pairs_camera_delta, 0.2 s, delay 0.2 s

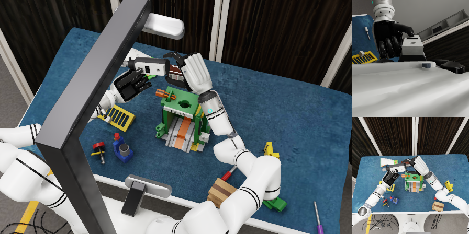R -25 -148 1391, -94 -10 34, -7 -88 -46, 61, tips -14 64 143, -27 139 142, -27 81 80, -45 84 77, -63 89 72. L -97 -154 1414, 62 -56 -56, 33 -46 83, 55, tips 12 66 143, 25 137 142, 30 85 81, 49 88 78, 67 93 74. Camera 1502, 0 -50 -87

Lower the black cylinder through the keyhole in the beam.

R: position x=-10 y=-3 z=+4 rotation rx=+0.0 ry=+0.1 rz=+0.2 grip=+3 thumb thumb_x=+0 thumb_y=+1 thumb_z=+0 middle middle_x=+0 middle_y=+0 middle_z=+0 little little_x=+0 little_y=+0 little_z=+0 | L: position x=+0 y=+0 z=+0 grip=-21 thumb thumb_x=+0 thumb_y=-1 thumb_z=+0 index index_x=+0 index_y=+0 index_z=+0 ring ring_x=+0 ring_y=+0 ring_z=+0
